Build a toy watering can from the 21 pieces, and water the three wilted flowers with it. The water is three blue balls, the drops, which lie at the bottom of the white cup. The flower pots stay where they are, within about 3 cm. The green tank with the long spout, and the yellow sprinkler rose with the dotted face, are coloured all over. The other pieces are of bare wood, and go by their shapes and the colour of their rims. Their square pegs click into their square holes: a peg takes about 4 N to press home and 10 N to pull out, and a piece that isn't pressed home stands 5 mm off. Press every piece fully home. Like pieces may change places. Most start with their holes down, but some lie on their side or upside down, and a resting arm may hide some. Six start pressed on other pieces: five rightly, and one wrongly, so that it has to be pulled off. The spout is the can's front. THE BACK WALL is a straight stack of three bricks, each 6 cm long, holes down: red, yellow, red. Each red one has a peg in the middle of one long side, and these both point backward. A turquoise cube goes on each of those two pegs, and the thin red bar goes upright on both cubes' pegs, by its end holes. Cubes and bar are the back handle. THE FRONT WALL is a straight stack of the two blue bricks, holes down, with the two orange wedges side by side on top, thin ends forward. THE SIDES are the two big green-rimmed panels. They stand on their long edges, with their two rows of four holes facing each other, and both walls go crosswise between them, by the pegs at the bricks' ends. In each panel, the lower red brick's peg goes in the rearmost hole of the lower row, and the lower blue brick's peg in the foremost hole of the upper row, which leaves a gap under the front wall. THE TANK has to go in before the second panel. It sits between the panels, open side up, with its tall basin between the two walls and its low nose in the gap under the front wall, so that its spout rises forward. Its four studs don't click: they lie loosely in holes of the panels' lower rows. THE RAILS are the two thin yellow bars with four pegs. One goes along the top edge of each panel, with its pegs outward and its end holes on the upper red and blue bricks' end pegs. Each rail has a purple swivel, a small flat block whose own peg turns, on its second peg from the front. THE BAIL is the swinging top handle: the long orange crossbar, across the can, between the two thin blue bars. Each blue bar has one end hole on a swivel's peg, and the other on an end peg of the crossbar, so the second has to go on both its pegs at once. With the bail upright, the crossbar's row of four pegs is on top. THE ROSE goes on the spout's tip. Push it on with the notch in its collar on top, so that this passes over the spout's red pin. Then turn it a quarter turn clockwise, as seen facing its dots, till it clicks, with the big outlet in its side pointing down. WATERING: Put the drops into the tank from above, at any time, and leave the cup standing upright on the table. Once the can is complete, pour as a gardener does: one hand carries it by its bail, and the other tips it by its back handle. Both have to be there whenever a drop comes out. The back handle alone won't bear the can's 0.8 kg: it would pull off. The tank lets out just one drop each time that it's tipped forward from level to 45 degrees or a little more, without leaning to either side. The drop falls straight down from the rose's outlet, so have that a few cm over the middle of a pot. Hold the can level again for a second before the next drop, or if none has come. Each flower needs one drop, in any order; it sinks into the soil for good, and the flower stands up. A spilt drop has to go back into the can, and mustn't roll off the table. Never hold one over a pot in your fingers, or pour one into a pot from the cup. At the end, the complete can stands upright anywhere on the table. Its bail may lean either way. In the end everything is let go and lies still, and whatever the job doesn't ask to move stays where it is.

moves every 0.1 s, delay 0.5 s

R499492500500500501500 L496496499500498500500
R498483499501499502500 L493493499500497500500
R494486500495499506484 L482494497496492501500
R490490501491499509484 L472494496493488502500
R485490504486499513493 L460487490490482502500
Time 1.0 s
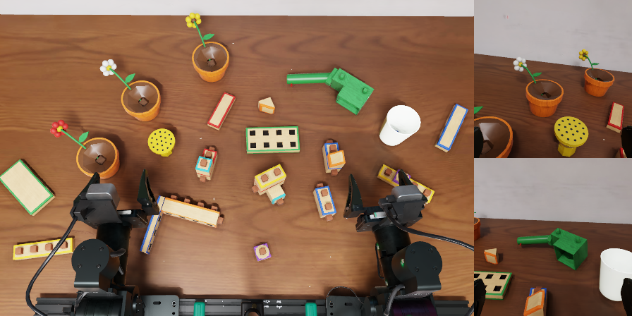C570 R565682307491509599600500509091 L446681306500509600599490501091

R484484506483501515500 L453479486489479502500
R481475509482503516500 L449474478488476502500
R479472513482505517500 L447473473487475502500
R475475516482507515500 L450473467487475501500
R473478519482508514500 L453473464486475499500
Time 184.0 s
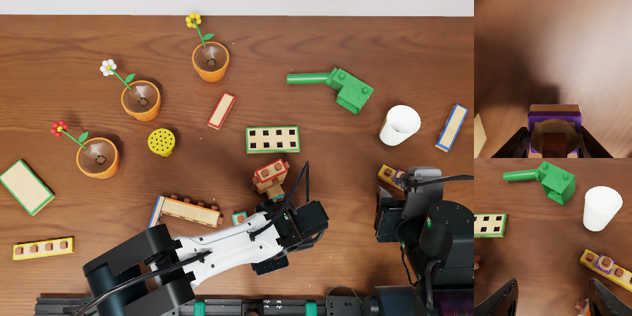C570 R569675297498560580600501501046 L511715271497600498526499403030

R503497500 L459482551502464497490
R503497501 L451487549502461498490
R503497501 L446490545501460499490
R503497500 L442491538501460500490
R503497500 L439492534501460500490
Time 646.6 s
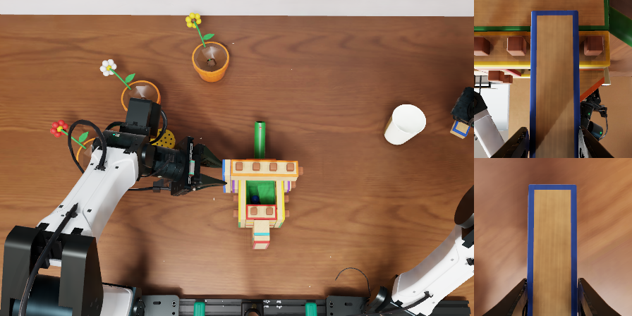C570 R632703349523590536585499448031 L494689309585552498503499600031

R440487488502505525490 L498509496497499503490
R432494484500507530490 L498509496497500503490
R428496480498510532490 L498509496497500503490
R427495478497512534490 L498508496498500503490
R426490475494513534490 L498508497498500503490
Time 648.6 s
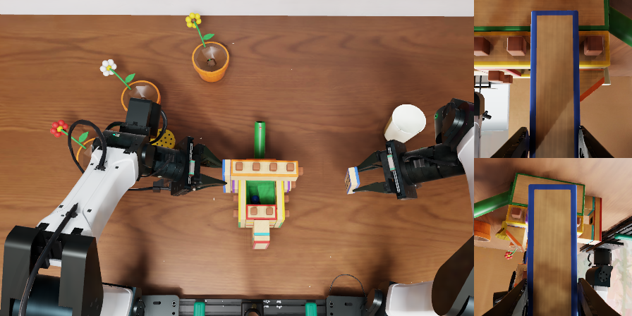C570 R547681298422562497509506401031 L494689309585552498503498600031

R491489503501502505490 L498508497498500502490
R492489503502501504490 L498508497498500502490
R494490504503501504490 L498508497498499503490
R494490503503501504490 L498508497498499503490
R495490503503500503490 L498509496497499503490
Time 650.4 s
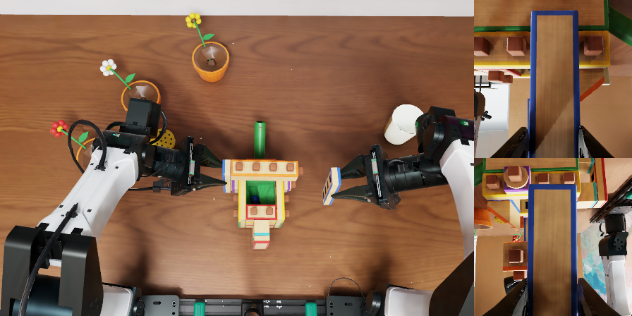C570 R539677296416554498500496400031 L494689309585552498503498600031

R497493503503500502490 L498509496497500503490
R497493503503500502490 L498508496497499503490
R497493503503500502490 L498508497498499503490
R497494503502500502490 L498509496497499503490
R498495503 L498509496497500503490
R499496503 L498508496497500503490
R500497503 L498508496497499503490
R500497503 L498508497498499503490
R500497503 L498508497498499503490
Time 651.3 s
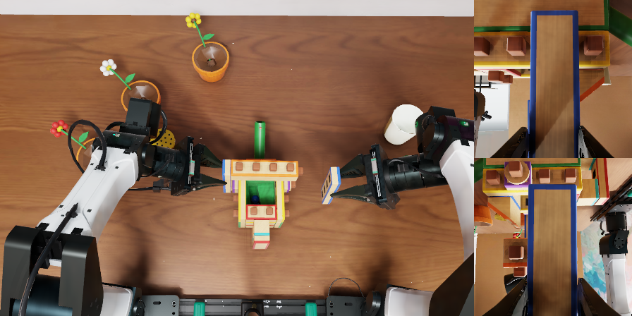C570 R539676296415553498500497400031 L494689309585552498503498600031

R499500505 L498508496497500503490
R499503507 L498508496497500502490
R497508510501500501490 L499508496497499502490
R496514511 L498508497498499503490
R494518511498500501490 L498509496497499503490
R494522509496500501490 L498509496497499503490
R494522509495501502490 L498508496497499503490
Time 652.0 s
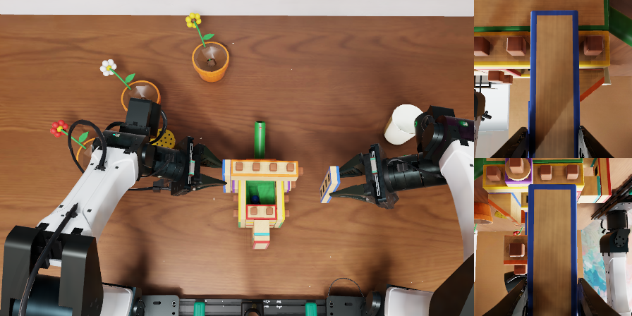C570 R538676297415552499500498400031 L494689309585552498503498600031

R494522508494501502490 L498509496497500503490
R494522508494501502490 L498508496497500503490
R494522508495501501490 L498508496497499503490
R494522508495501501490 L498508497498499503490
R493522507494500501490 L498508497498499503490
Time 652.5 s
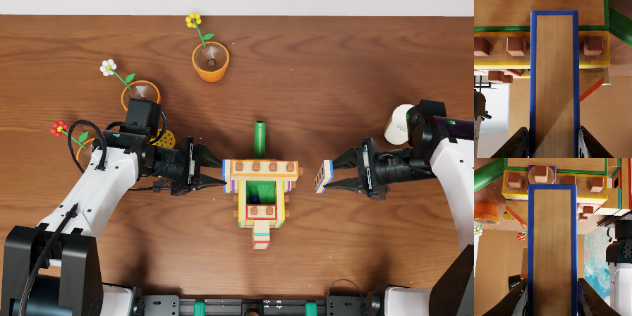C570 R536681303415553502501505400031 L494689309585552498503498600031

R492520503494500502490 L498508496497500503490
R492517499494500501490 L498508496497500503490
R492512496494501501490 L498508497498499502490
R493510495495501501490 L498508497498499502490
R495508495495501501490 L498508496497499503490
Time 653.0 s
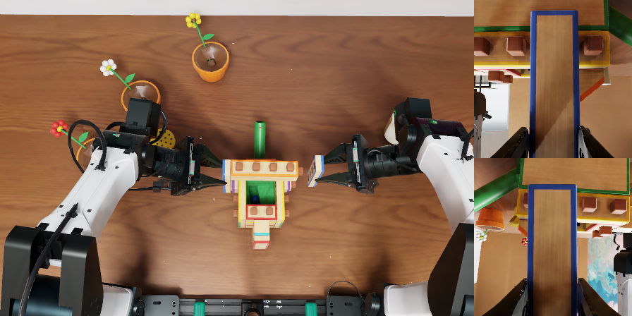C570 R534688308415552502501506400031 L494689309585552498503498600031

R497506495496501501490 L498509496497499503490
R498504497 L498509496497499503490
R499503497 L498509496497499503490
R499502498 L498509496497500503490
R499502498 L498509496497500503490
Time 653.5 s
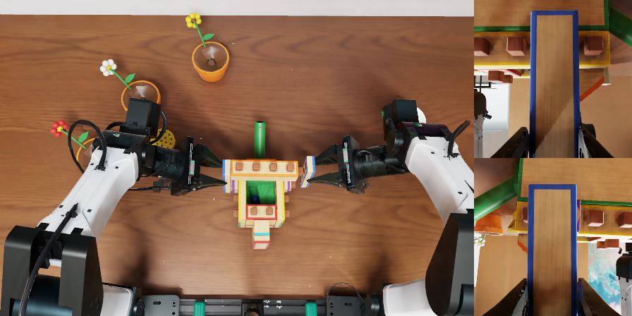C570 R531692307415552501501503400031 L494689309585552498503498600031

R499502498 L498508496497499503490
R499502498 L498508497498499503490
R499502498 L498508496497499503490
R499502498 L498508496497500503490
R499501498 L498508496497500503490
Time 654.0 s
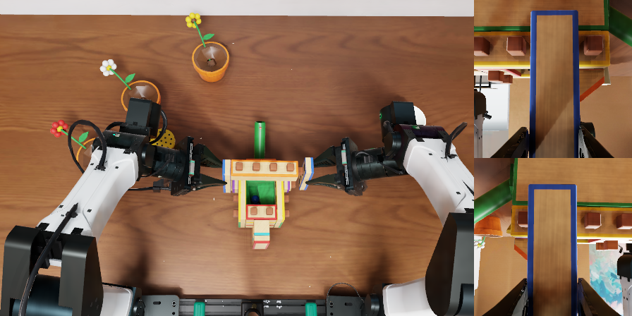C570 R531693307414552501500502400031 L494689309585552498503498600031

L498508497498499503490
L498508497498499503490
L498508496497499503490
L498508496497500503490
R501501499 L498508496497500503490
R501502499500499499490 L499508497498500502490
R501502499 L498508497498499502490
R501502500 L498508497498499503490
R501502500 L498509496497499503490
L498509496497499503490
L498508496497500503490
R501502500 L498508496497500503490
R501502500 L498508497498499503490
R501502500 L498508497498499503490
L498509496497499503490
R501501501 L498508496497500503490
L498508496497499503490
L498508497498499503490
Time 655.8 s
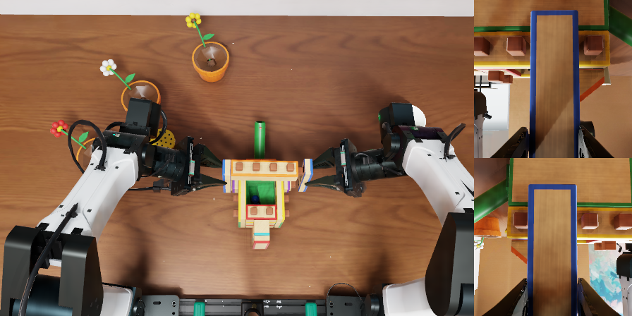C570 R531693307414551500500501400031 L494689309585552498503498600031

R501501500 L498508496497499503490
R501501499500499499490 L498508496497500503490
L498508496497499503490
L498508497498499503490
L498508496497499503490
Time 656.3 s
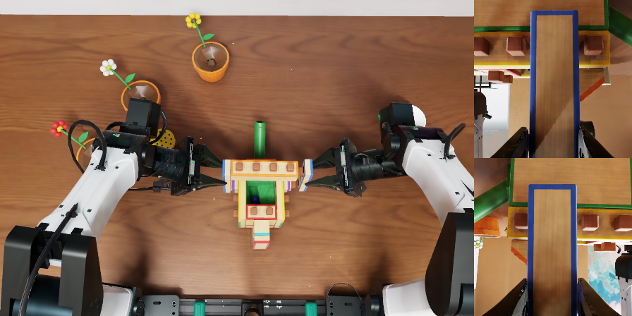C570 R531693307414552500501502400031 L494689309585552498503498600031

L498508496497500503490
L498508496497500503490
L499508497498499503490
L499508497498499502490
L498508496497499503490
L498508496497499503490
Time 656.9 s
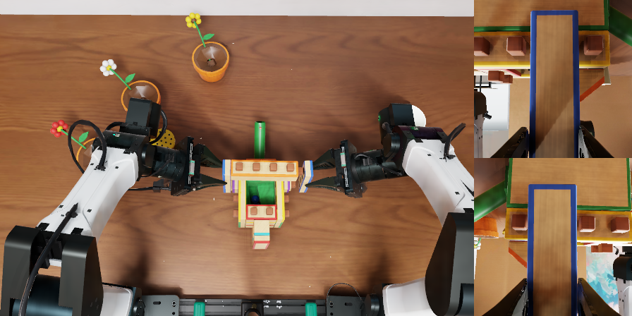C570 R531694306415552500502502400031 L494689309585552498503498600031

L498508496497500503490
L498508496497500503490
L498508497498499503490
L498508497498499503490
L498508496497499503490
L498508496497500503490
R500499500 L498508496497500503490
R500499500 L498508497498499502490
L498508497498499503490
L498508496497499503490
L498509496497499503490
L498508496497500503490
L498508496497500503490
L498508496497499503490
L498508497498499503490
R499500500 L498508497498499503490
R498500499 L498508496497500503490
R497500499500499501490 L498508496497499503490
R496500498 L498508497497499503490
R495500498 L498508496497499503490
R495500498500499501490 L498508496497499503490
R495499497 L498508496497500503490
R495499497 L498508496497500503490
R496498497 L499508497498499503490
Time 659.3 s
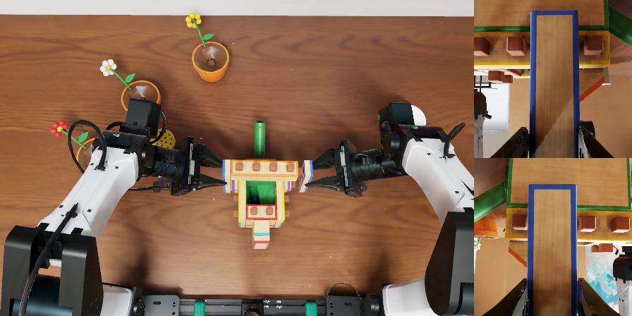C570 R531693306415552499502502400031 L494689309585552498503498600031

R497498498 L499508497498499503490
R497498498 L498508496497499503490
R497498498 L498508496497499503490
R497498498 L498508496497499503490
R497498498 L498508496497499503490
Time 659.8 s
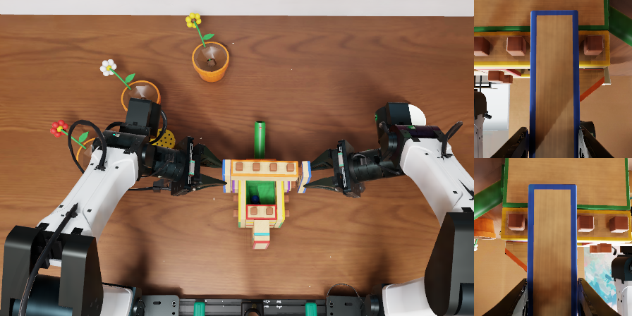C570 R530694306415553498503501400031 L494689309585552498503498600031

R497498498 L498508496497500503490
R498498498 L498508496497500503490
R498498498 L498508497498499503490
R499498498 L498508497498499503490
R499498498 L498508496497499503490
R499498498 L498508496497499503490
R499498498 L498508496497499503490
R499498498 L498508496497499503490
R499498498 L498508496497500503490
R499498498 L498508496497499503490
R499499498 L498508497498499503490
R499499498 L498508496497499503490
R499499498 L498508496497500503490
R500499498 L498508496497500503490
R500499498 L498508497498499503490
R500498498 L499508497498499503490
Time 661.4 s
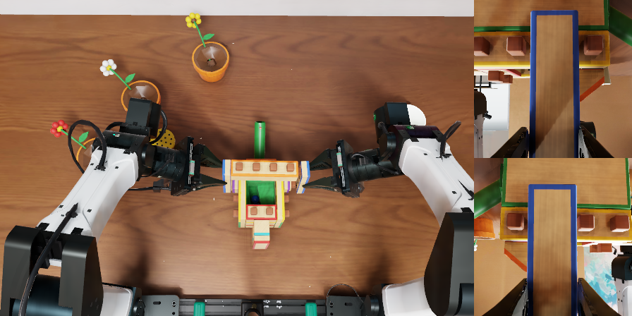C570 R529694306415552498503501400031 L494689309585552498503498600031

R500499498 L498508496497499503490
R499499499 L498508496497499503490
R500499499 L498508496497499503490
R499497498501499501490 L498508496497499503490
R499496498 L498508496497499503490
R499496499 L498508496497499503490
R499496499 L498508496497499503490
R499496499 L498508496497499503490
R499496499 L498508496497499503490
R499497499 L498508496497499503490
R499497499 L498508496497499503490
R499497499 L498508496497499503490
R499497499 L498508496497499503490
R499497499 L498508496497499503490
R499497499 L498508496497499503490
R499497500 L498508496497499503490
R499498500 L498508496497499503490
R499498500 L498508496497499503490
R500498500 L498508496497499503490
R499498500 L498508496497499503490
R499498500 L498508496497499503490
L498508496497499503490
L498508496497499503490
R500498500 L498508496497499503490
L498508496497499503490
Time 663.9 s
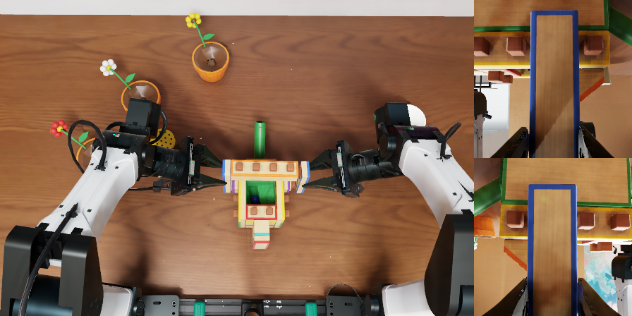C570 R529693305415552498503502400031 L494689309585552498503498600031

L498508496497499503490
L498508496497499503490
R500498501 L498508496497499503490
L498508496497499503490
R500498501 L498508496497499503490
R500498502502499499490 L498508496497499503490
R500498503503499499490 L498508496497499503490
R500498503503499499490 L498508496497499503490
R500498503503499499490 L498508496497499503490
R500498503503499499490 L498508496497499503490
R500498503503499499490 L498508496497499503490
R500498503503499499490 L498508496497499503490
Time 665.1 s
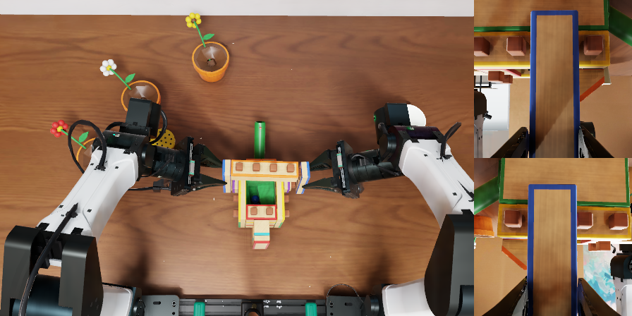C570 R529693305415552498504502400031 L494689309585552498504498600031

R500498503503499499490 L498508496497499503490
R500498503503499499490 L498508496497499503490
R500499502 L498508496497499503490
R500499502 L498508496497499503490
L498508496496499503490
L498508496496499503490
L498508496497499503490
L498508497497499503490
L498508496497499503490
L498508496497499503490
R500500502 L498508496496499503490
L498508496496499503490
L498508497496499503490
L498508497497499503490
L498508497497499503490
L498508497496499503490
